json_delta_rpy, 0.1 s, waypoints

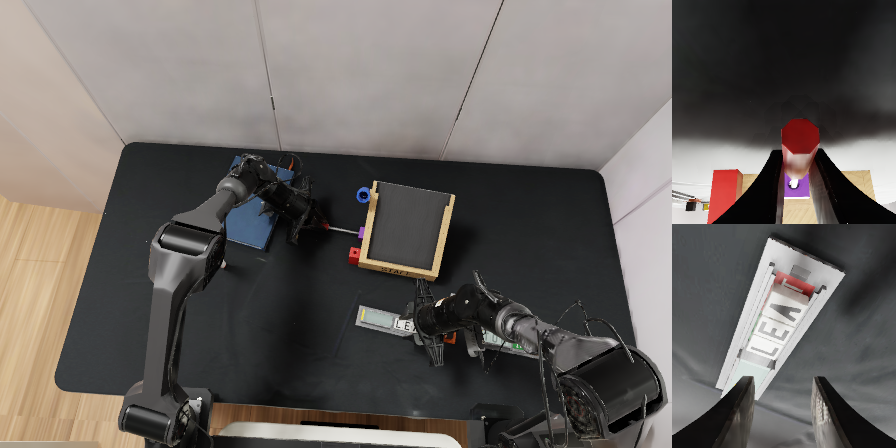R 199 -124 58, 2 39 -92, -98 -19 -10, 31. L 433 70 23, -10 -63 -77, 99 -16 0, 14. Camera -15 18 1012, 41 2 -91, 5 -100 1

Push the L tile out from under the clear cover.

{"right": {"position": {"x": 9.0, "y": 11.7, "z": -9.1}, "rotation": {"roll": 1.4, "pitch": 5.3, "yaw": -15.0}}, "left": {"position": {"x": 0.6, "y": 0.8, "z": 0.1}, "rotation": {"roll": 0.1, "pitch": 0.7, "yaw": 0.4}, "grip": 0.00}}
